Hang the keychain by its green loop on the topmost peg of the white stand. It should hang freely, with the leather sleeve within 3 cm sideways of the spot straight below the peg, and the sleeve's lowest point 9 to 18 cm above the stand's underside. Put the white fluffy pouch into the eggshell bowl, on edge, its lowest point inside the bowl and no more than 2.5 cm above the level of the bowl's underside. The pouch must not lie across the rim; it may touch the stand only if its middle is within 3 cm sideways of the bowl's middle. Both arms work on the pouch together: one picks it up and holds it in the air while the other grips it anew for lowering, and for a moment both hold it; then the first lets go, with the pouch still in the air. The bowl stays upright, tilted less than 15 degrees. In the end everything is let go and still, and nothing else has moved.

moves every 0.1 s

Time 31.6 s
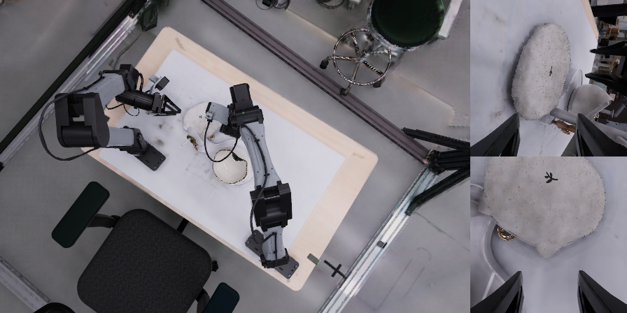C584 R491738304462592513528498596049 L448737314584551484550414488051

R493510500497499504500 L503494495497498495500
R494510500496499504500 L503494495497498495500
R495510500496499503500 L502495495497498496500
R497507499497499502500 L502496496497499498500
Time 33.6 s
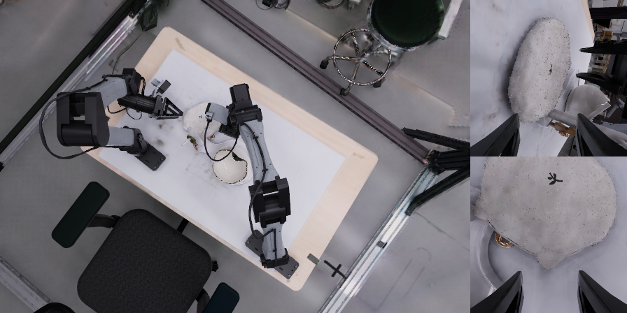C584 R489742305459590510527502596049 L450739311586548484547412493051

R499516500 L503510504
R498517500 L504511504
R498519500 L504511503
R499519500 L503510503
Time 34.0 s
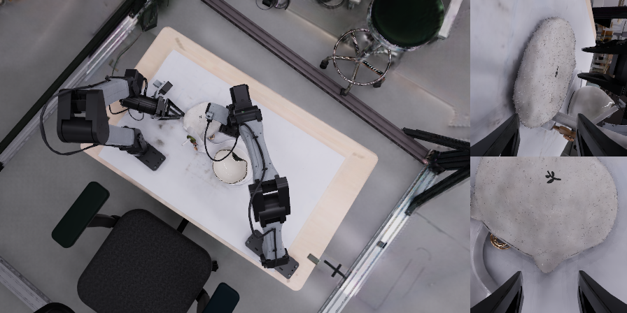C584 R489744305458590510527501596049 L451741311586548484548412493051

R499516499 L502509504
R500513498 L502509504
R499511499 L502509503
R499511498 L501509503
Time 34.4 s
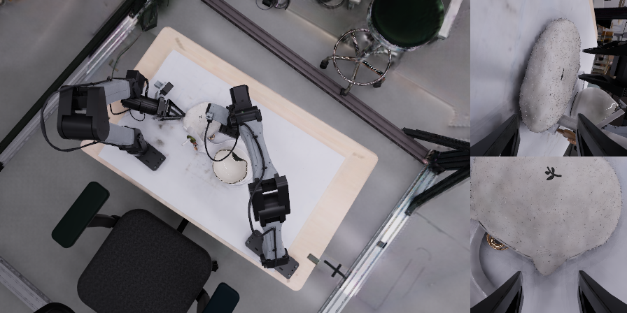C584 R489745305458590510527501596049 L451743312586548484548412493051

R500510498 L501509503
R500509498 L501509503
R499507499 L501508502
R499503500 L501508503
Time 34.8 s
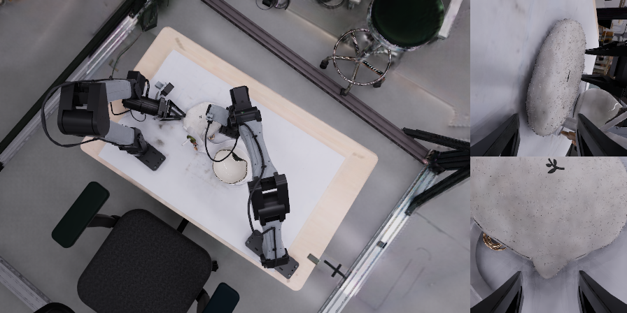C584 R489748305459591509527502596049 L451745312586548484548412493051

L501508502
L501509502
L500510502
L499512502
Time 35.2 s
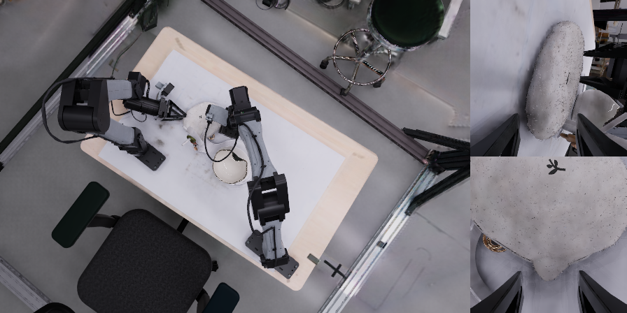C584 R489748305459591509527502596049 L452746312588545485545411494050

R500500500 L500500500500500500500
L500500500500500500500
hold
hold
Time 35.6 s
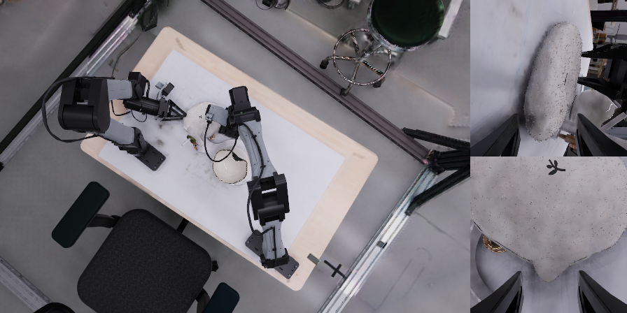C584 R489748305459591509527503596049 L452745312588544485544410494050

R499505500 L508501498
R498509500 L516501496
R498508500 L523501497
R499506501 L525500503
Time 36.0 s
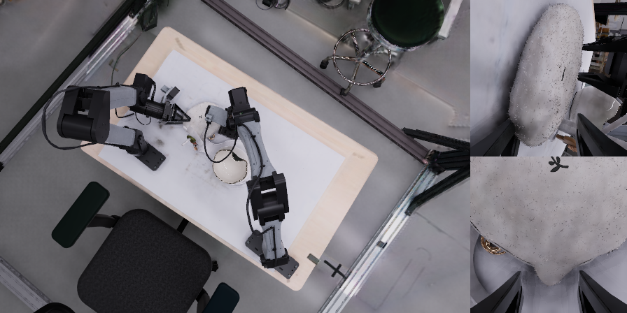C584 R488749304459591509527502596049 L456746308587545481545411494050

R500503502 L524500508502496499500
R500502501 L522500510502496499500
R500502501 L519500512502495500500
R500502501 L513500514503496500500
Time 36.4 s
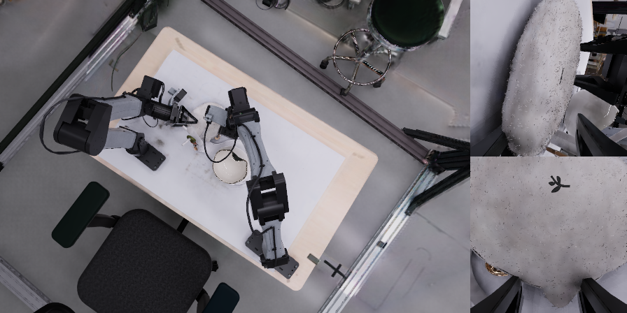C584 R488750305459591510527502596049 L462746306588544479544410497050

R500502500 L511501514504496500500
L510501512505496500500
L511502509505498501500
L511501509506498501500
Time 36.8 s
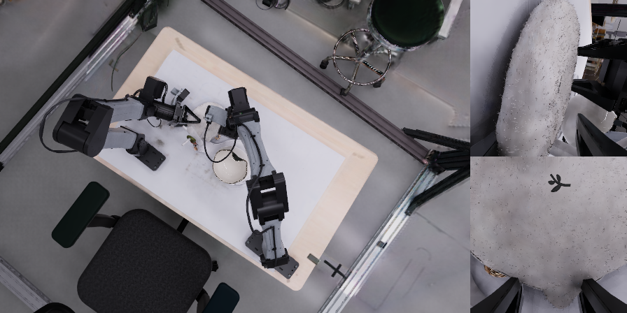C584 R488750305459591509527502596049 L465746306588543480544410499050

L511501510506497501500
L510501510506497500500
L507501511506497500500
L505501512506497501500
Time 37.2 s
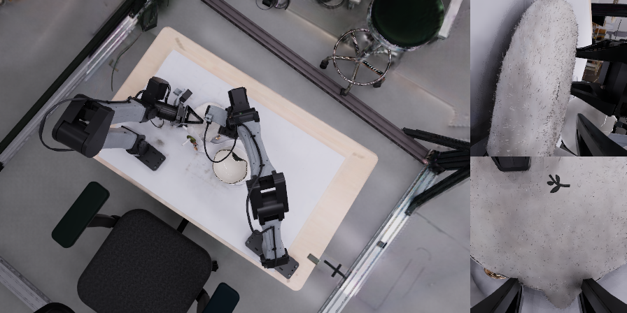C584 R488750305459591510527502596049 L467746306588543480544410499050

L503501512506497501500
L503501511507498500500
L503501511507498500500
L503501510507498500500
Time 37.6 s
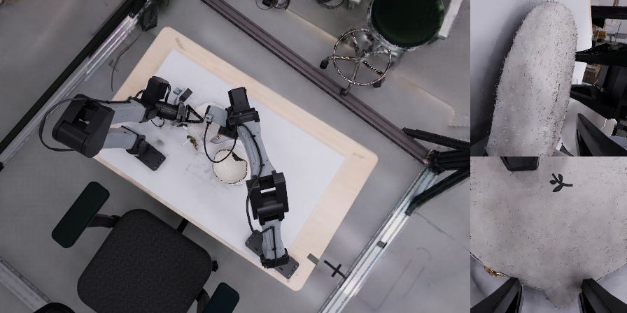C584 R488750305459591509527502596049 L467746307588544482545410498050

L502501508506499500500
L501501505504499500500
L500501503
hold
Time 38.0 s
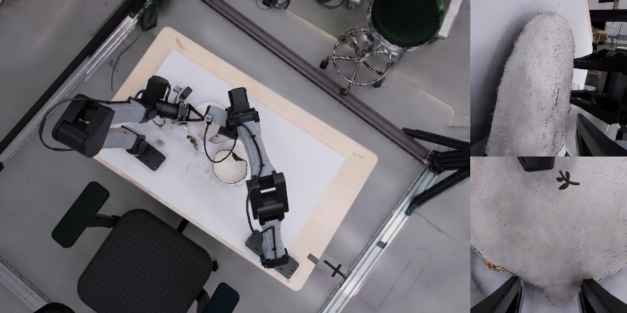C584 R488750305459591509527502596049 L468746309588545485545411495050

hold
hold
hold
hold
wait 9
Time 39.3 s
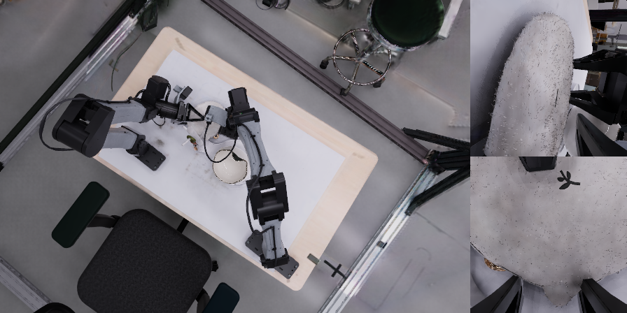C584 R488750305459591509527502596049 L468746309588545485544411494050

hold
hold
R500500500500500501512 L500500499499500501461
R500500500500500501512 L500499499499500501461
R499499500500499501507 L501496501500500500480
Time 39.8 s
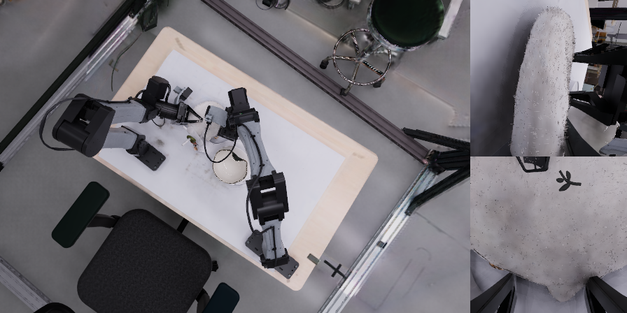C584 R488750304459591509527503596061 L468746308588544483544410495021

R499499501 L500496503501499501491
R510490499 L500495503501499501492
R521481498 L500494504501499501492
R528471496502501499500 L499481519500500497490
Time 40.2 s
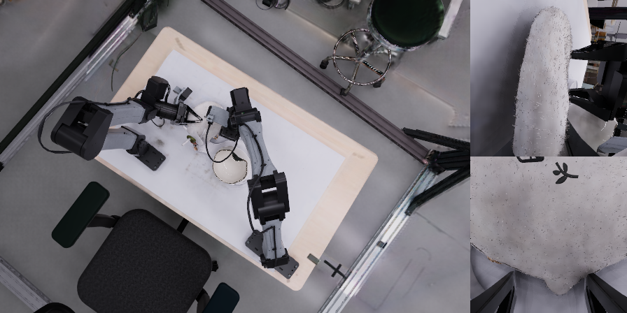C584 R490750304458591508527504596061 L468745308588544483544410496020

R531460494503503498500 L498467535499500493490
R521448492506505497500 L504460539493499496493
R512441491509507495500 L510460530488499501495
R506443490510509494500 L516465510482498506494
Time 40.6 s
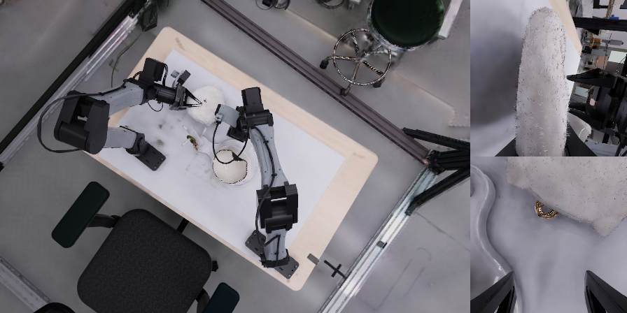C584 R497738302460590514532500595061 L469735320589543484544410502018

R503448489509512493500 L519472500478496510494
R501453490509514492500 L521477493476493513504
R502456491509515492500 L521476495478491515500
R503457491510516492500 L521473495480489516500
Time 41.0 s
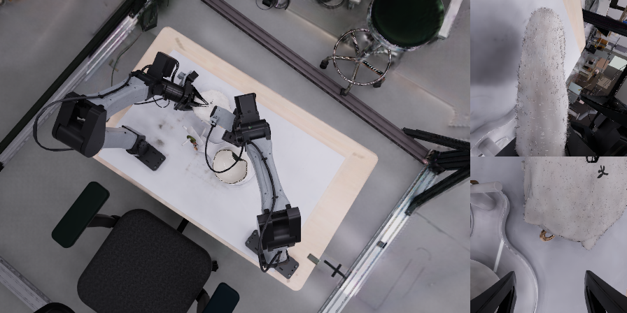C584 R495726298466591524541492591061 L475730317583549474555420523018

R505456492511517493500 L521471494480488516500
R505455492512517493500 L520472491480487516500
R505454493513517493500 L519472488480487517500
R505455492513517494500 L519472487480486517500
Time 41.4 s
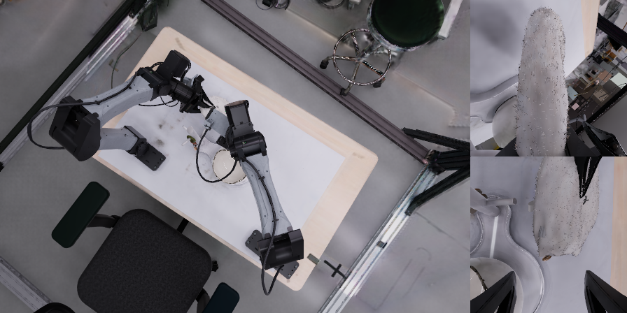C584 R494715294474590535551482584061 L481724311576558469565437542018

R506457491513518494500 L520470486480486516500
R508460491514518494500 L520470486480485516500
R509462492514518494500 L520470485481485516500
R509479503512516495500 L514477492486487512500
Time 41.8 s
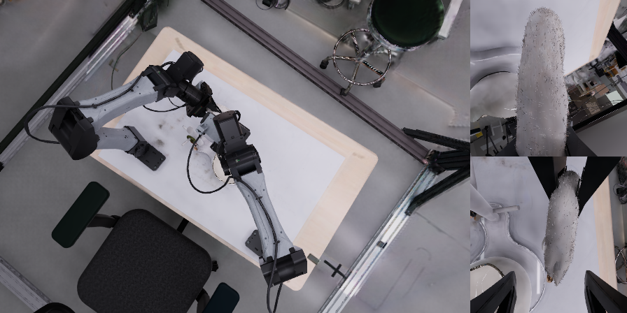C584 R493707290483587545559472576061 L488717305569563464570457558018

R508491513511514496500 L508485499491490508500
R508500517510511497500 L503493504495493504500
R506503518508508498500 L503493505499495502500
R503503518507506499500 L504490506501496499500
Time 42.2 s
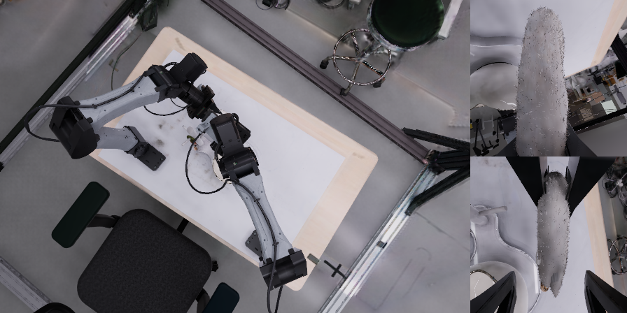C584 R494708292488586550564468570061 L488717303566565463569466564018

R502503518507505499500 L505489506502497498500
R502504516506504499500 L505489506502498498500
R503504514505504498500 L504490504502499497500
R503502514505504498500 L502494502
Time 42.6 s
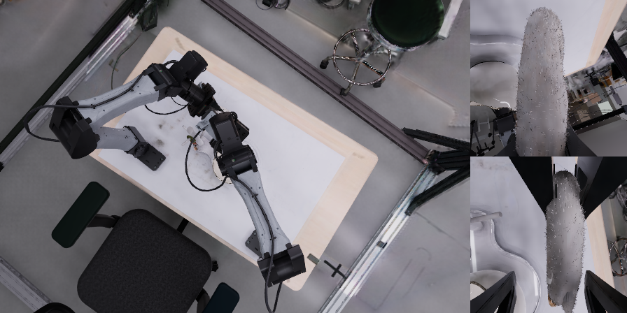C584 R494711294488585551564468569061 L489715305567565465567466565017

R504502514505504498500 L500498500
R504502513505504499500 L500498500
R505500512505504499500
R504498510504503498500
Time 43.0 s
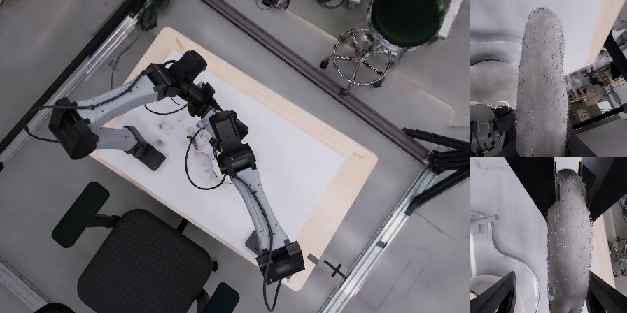C584 R493713296488585551564467569061 L489714305568564465567464565017

R504496509504503498500
R504495508504503498500
R504494508505503499500
R504493508505503499500
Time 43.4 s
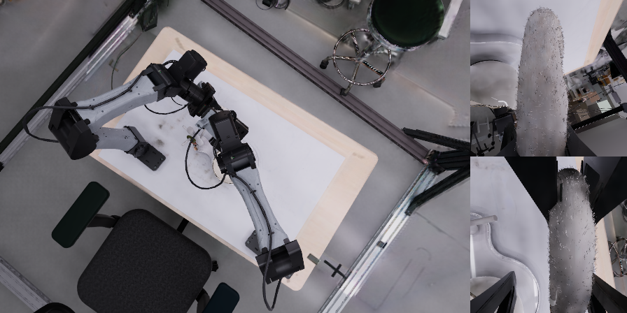C584 R493713296488585552564467569061 L489714305568564466567464565017

R504494507504503499500 L499502499
R503496505503502499500 L499502499
R502497503 L499502499
R501497502
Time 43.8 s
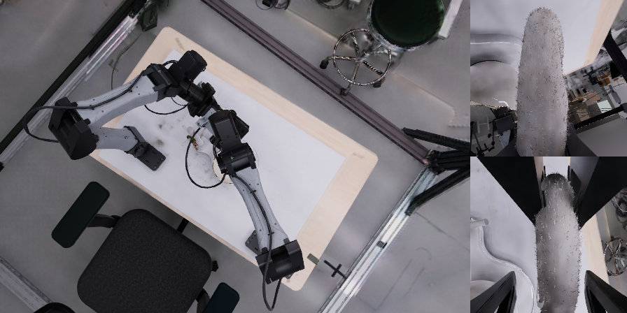C584 R494712298490583554565464567061 L489714305568564465567464565017

R501498501
hold
hold
hold
R500501502500500500460
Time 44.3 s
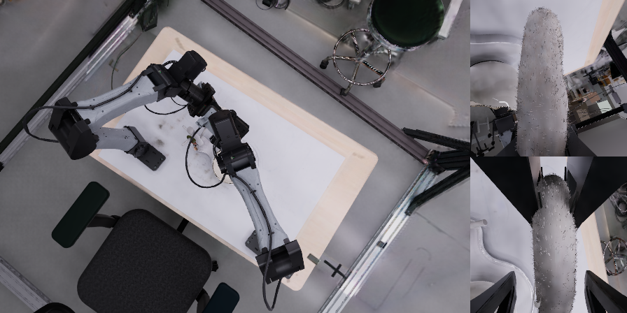C584 R494712298491583555565464566052 L489714305568564465567464565017

R500503504500500500460
R500504505500500500468
R499505503499500501488
R498504502499499501493
